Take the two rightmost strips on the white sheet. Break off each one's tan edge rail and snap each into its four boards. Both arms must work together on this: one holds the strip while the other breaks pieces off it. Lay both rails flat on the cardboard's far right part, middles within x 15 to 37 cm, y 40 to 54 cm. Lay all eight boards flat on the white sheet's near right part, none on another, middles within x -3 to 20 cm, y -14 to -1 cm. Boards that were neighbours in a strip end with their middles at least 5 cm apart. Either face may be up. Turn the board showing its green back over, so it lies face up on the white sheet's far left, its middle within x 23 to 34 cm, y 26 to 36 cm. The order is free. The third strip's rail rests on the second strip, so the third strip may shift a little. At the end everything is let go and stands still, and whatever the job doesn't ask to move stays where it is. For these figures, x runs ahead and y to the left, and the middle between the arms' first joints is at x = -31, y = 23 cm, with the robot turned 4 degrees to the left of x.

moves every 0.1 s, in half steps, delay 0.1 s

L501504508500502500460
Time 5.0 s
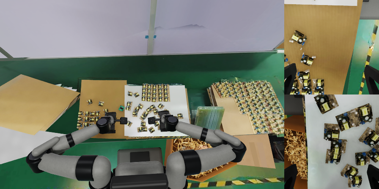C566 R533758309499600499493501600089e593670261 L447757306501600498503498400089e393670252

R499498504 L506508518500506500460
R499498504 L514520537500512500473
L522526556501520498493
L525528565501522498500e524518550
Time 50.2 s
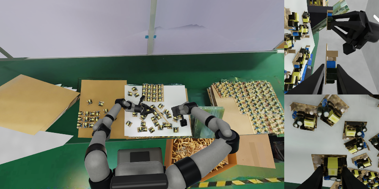C566 R561770336495597525403501476023e583662269 L520768334599499484499400502016e440716287

R526530525500514497490
R521530529500512497490
R529532543500518500490
R537534547500520497490
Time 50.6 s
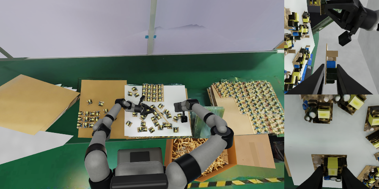C566 R569775347499596527400501491023e581668275 L520768334599499484499400502016e440716287

R529540528497516498490
R516546522498514499490
R510546516498508499490
R507546508
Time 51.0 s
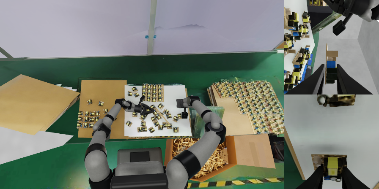C566 R574782352502597526400502501023e578675280 L520768334599499484499400502016e440716287

R502540504
R497532500
R496522499
R499516502
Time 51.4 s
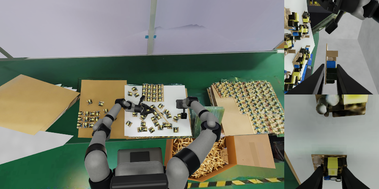C566 R574787352502597525400502501023e576679282 L520768334599499484499400502016e440716287

R500510503501500498514
R500506503501500498514
R500506503501500498513
R499506502
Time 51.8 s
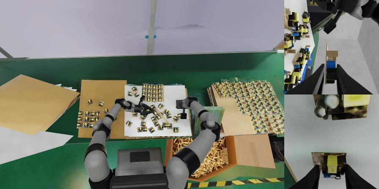C566 R574788352502597525400502501034e576680282 L520768334599499484499400502016e440716287

R499506502
R500504500
hold
R503490500
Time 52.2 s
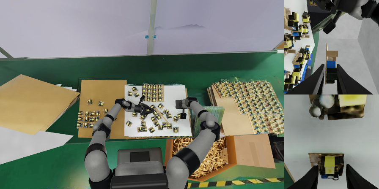C566 R573788353502597526400501501035e576680282 L520768334599499484499400502016e440716287

R503478500
R492452494500496500500
R486430489500494500500
R471434482501486498500
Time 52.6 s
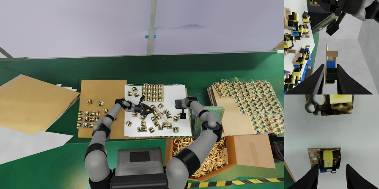C566 R570782351500597525400500498035e577675280 L520768334599499484499400502016e440716287

R460450473500480497500
R449462465498476499500
R472476478498486499500
R476476476500486497500
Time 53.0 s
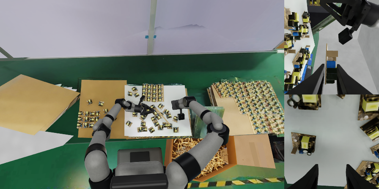C566 R560775346495597525401499484035e579667277 L520768334599499484499400502016e440716287

R464468472500482497500
R446462465498476499500
R468474480500486497500
R472476478500486497500
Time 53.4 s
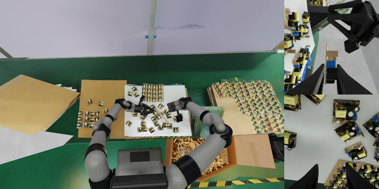C566 R552770342493597524404499473035e580663275 L520768334599499484499400502016e440716287

R463474469500482497500
R446468462498476499500
R468476480501484498500
R471484475501484498500
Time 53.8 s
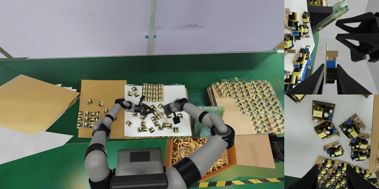C566 R542764336490597523409500459035e579659273 L520768334599499484499400502016e440716287

R460488464498482499500
R450486460497480500500
R467486477501486498500
R475494480500488497500
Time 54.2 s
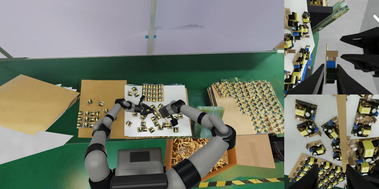C566 R535762330487597521414499450035e579657272 L520768334599499484499400502016e440716287

R476498479500488497500
R476498479500488497500
R479498481501490498500
R486498486501492498500
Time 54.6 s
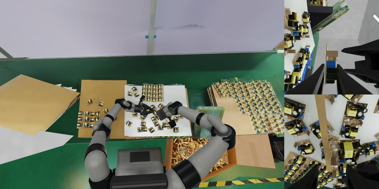C566 R531763327486597520417499445035e578657272 L520768334599499484499400502016e440716287

R493500489
R494498495
R491498493501496498500
R487498490
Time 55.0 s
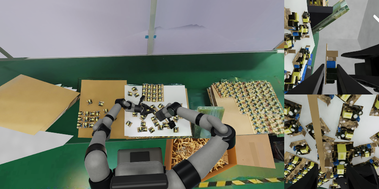C566 R529763325486597519418499442035e578657272 L520768334599499484499400502016e440716287

R487498490500494500500
R492498494
R492498494
R492498494498496499500
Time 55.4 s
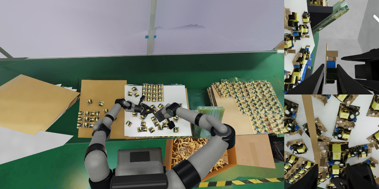C566 R528763324486597519419500441035e578657273 L520768334599499484499400502016e440716287

R492496494
R495496496
R500498497
R500498497
